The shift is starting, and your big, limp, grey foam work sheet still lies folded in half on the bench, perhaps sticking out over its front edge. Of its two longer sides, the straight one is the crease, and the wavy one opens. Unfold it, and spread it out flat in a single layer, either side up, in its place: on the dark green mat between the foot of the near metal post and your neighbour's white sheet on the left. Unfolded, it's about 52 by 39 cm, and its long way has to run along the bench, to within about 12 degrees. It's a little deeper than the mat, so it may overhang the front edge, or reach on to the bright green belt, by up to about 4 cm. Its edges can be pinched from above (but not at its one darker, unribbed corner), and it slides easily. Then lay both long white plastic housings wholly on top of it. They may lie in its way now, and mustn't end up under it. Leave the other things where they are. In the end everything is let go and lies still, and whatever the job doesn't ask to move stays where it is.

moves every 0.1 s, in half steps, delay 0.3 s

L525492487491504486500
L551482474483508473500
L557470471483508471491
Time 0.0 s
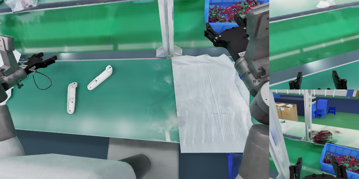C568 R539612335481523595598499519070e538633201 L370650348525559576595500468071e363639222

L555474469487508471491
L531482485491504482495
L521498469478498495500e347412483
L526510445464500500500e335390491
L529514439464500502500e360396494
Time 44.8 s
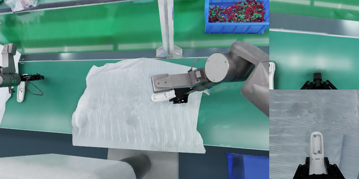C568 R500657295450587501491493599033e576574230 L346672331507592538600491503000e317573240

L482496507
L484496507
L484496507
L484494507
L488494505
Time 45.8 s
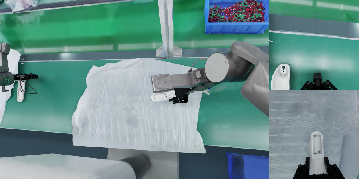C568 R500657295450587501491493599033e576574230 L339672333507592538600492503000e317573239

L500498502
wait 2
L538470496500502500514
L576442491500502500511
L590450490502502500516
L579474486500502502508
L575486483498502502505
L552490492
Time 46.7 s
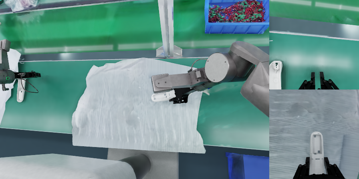C568 R500657295450587501491493599033e576574230 L348665332506592538600492504012e317573238

L552494490500500500507
L561496485498498502507
L579496480496502502505
L551498488
L552498490498502500507
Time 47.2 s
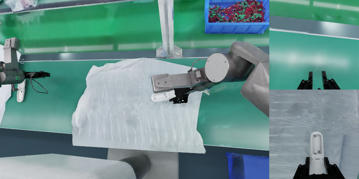C568 R500657295450587501491493599033e576574230 L362662328503593537600494505023e318573243

L561496485498498502507
L577496480498502502505
L553498486e513518529
L551498486498502502507e515522531
L563502479496498502507
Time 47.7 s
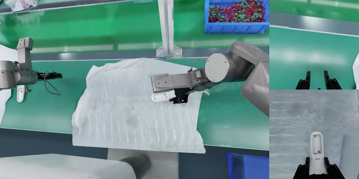C568 R500657295450587501491493599033e576574230 L378661325501594535600496506032e321574252

L575500477496502500505
L551500484
L542500488498500502507
L538500488498498502507
L540500488
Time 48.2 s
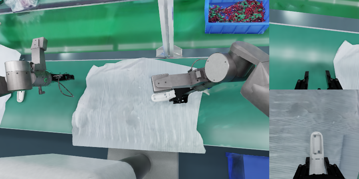C568 R500657295450587501491493599033e576574230 L392660322500594534600498506039e326578263

L530502489
L526502489496502500500
L520502491
L514500495
L512500495
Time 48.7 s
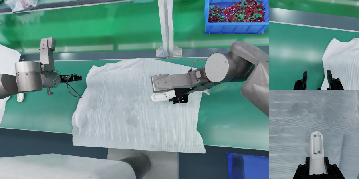C568 R500657295450587501491493599033e576574230 L401659319499594533600499507046e331580270

L514500495e513488519
L516500495500500502500e515486519
L510500498
L504502496
hold
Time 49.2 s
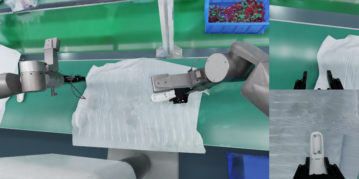C568 R500657295450587501491493599033e576574230 L405659318499595532600499506046e333579273

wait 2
L500524500494498500500
L502542502490498500500
L500546500488500501500
L500528498492500500500
L498524500
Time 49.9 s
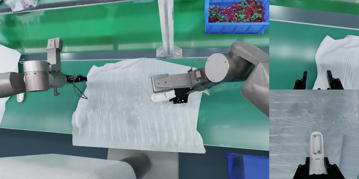C568 R500657295450587501491493599033e576574230 L406661319498595531600500507046e335579275

L500526500
L498526498
L500520500
L500518500
L500518498
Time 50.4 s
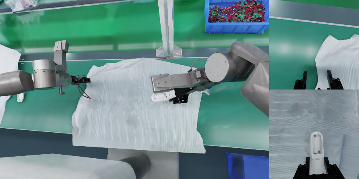C568 R500657295450587501491493599033e576574230 L406668319498596527600500507046e337581277

L500518498
L500518498
L500512498
L500506498
L500504498
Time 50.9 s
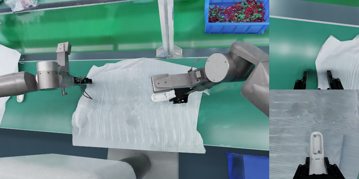C568 R500657295450587501491493599033e576574230 L406672320498596527600500507046e338583277

L500504498
L500504498
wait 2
L500502498498500498460
L500502498498500498460
L496502500498500502468
L500500500500500500487
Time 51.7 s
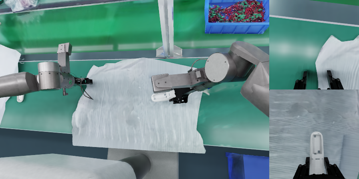C568 R500657295450587501491493599033e576574230 L406673320498596526600500507039e338583277

L502498500500500498493
L502498500500500500493
L502498500500500500493
hold
L500502502
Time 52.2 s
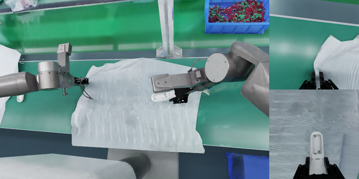C568 R500657295450587501491493599033e576574230 L405674319498597526600500507009e338583277

L500506504
L500508504
L500500500
L500500500
hold
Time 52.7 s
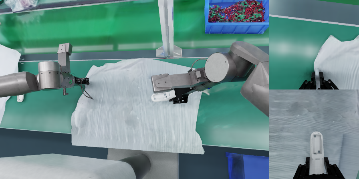C568 R500657295450587501491493599033e576574230 L406674320498597526600500507009e338583277

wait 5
L470496505
L440494511
L452494510
L456496508
L442498511
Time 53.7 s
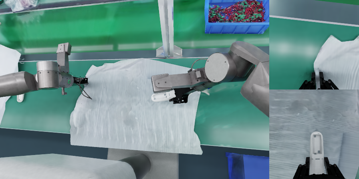C568 R500657295450587501491493599033e576574230 L402674321499597525600500506009e336583276

L435498513
L435498513500500500493
L431498515e470498451
L431498513e474500455
L434500511
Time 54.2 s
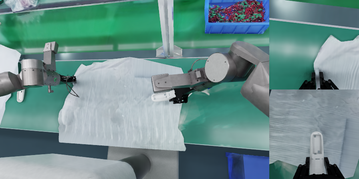C568 R500657295450587501491493599033e576574230 L389673323499597525600500506009e329580267

L431502513
L433500513
L433498513502500502493
L429498515
L433498513
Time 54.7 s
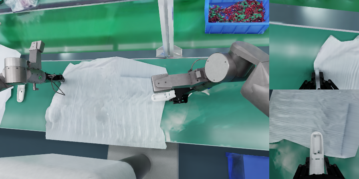C568 R500657295450587501491493599033e576574230 L372673326499597525600499505009e323578257

L433498513
L433498513
L435498513
L460496508
L468496507
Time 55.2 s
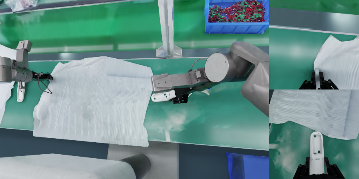C568 R500657295450587501491493599033e576574230 L356673330499597526600500504009e320576251

L470498509500502500493
L466498508
L472496507
L478496505
L482496505
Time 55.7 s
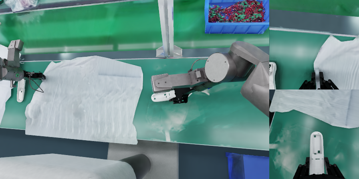C568 R500657295450587501491493599033e576574230 L346673331499597526600500504009e319576248

L484498505
L484498505
L484498505
L484498503
L490496502
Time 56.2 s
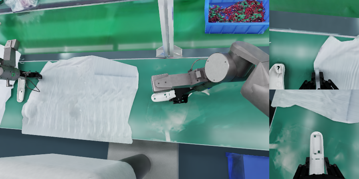C568 R500657295450587501491493599033e576574230 L342673332499597525600500504009e319575247

L496496502
L498498502
hold
hold
R470502503 L498498502500500500514
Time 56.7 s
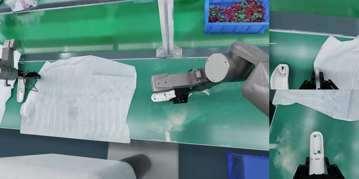C568 R500657295450587501491493599033e575574231 L340673333499597526600500504009e319575247

R440504507500502500490 L498498502500500500513
R424506501 L500498500500500500509
R424506499500500500490 L502500500500500500511
R424506501 L502500500500500500510
R424506499498500502490 L502500500500500498507
R426508501 L496472492500502498517
R426508501e472530551 L487442487500502500516
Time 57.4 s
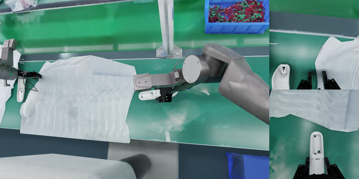C568 R486658297451587503494493600033e573576240 L339673333499597526600500504026e319575246

R426506501500500500490e470534551 L485428489502500500509
R454504500 L494456496
R454504496 L475476483504502500507
R440506503 L458482462502504500507
R426506501500500502490 L444480452500504500505
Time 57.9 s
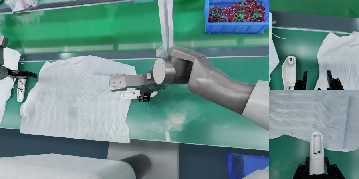C568 R469659298450587504495493600033e567581253 L337663330499597525600500503045e318573241

R452504500 L467486469
R454506500498500500490 L467486469502502500507
R442508505 L458484462502504500507
R428506501500500502490 L446482452500502500500
R452504500e467530524 L467488469
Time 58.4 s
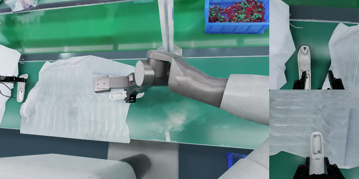C568 R456660299450587505496493600033e560585262 L328659323500596527600500499053e316571230

R450504500498502500490e463532524 L487494489
R434506505 Le500486500
R422504500 Le500486502
R428512501500500502490 L500504496
R434518501 L502504496
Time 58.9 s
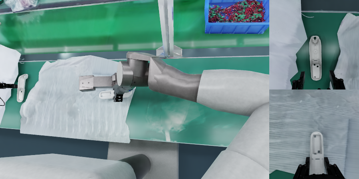C568 R442662301451587506499493600033e550591270 L320655316500596528600500498058e316570221

R444518499498502500490 L502502498
R462512500 L502502500
R472514499
R478520499
R480520497
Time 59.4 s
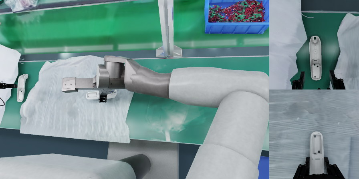C568 R427665302450587506500493600033e537597277 L320656316500596527600500498058e316569221

R484518497
R488514499
R490512498 Le500488502
R488512501 Le500486502
R488512499 L500502496
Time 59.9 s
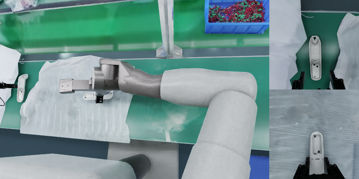C568 R422669302450587506500493600033e532600278 L320656316501596527600500498058e316568221

R490512498
R492508498500500500518
R496504498500500500518
R498502496500500500515
hold
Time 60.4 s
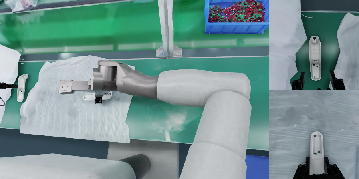C568 R420671303450587506500493600034e530601278 L320656316501596527600500498058e317567222

Re498492504
Re498492504
hold
hold
hold
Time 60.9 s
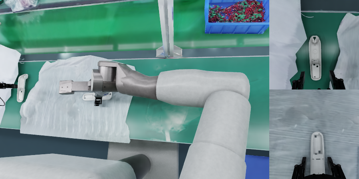C568 R420672302450587506501493600050e530601278 L320656316500596527600500498058e317567222

hold
hold
hold
hold
R506470500 L496524506498500500500
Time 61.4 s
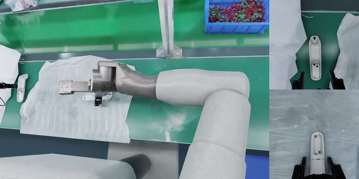C568 R420671302450587506500493600050e530600278 L320656316501596527600500498058e317567222

R512440499 L495550512496500500500
R516430507 L492560510492500500500
R532438507500502498500 L494560510
R546446506498502498500 L497558512
R546452508498504498500 L498554506
R532472509 L498534502
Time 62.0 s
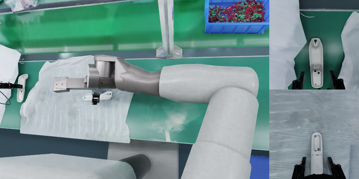C568 R423661301451587506500494600050e533596279 L319664318501597525600500497058e316569228

R524476505e522468497 L498514500
R528478501e524464497 L498504500
R530478509500502498500
R524484505
R520486503
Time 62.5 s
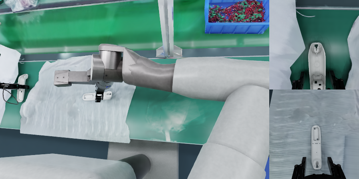C568 R431652301451587505501496600050e540589278 L319673320501597524600500498058e316571233

R516488501500502498500
R514490503e508474500
R512490503e508472500
R516492507
R514492503500502498500
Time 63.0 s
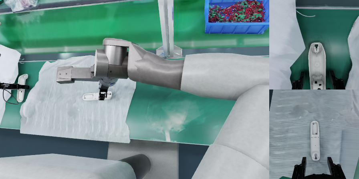C568 R435648302452588504502496600050e544584277 L319673320501597524600500498058e316571233

R510494502
R504496502
Re502486500
Re502488500
R504500504
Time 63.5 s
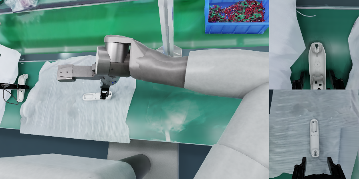C568 R438646302453588505503496600050e545580276 L319673320501597524600500498058e316571233

hold
hold
hold
L500500500500500500460
L500500500500500500460
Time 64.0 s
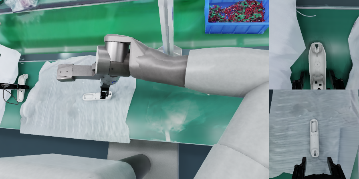C568 R438646302453588505503496600050e545579277 L319673320501597524600500498058e316571233

L500500500500500500460
L498500500500500500467
L498500500500500500467
L502500500500500498467
hold
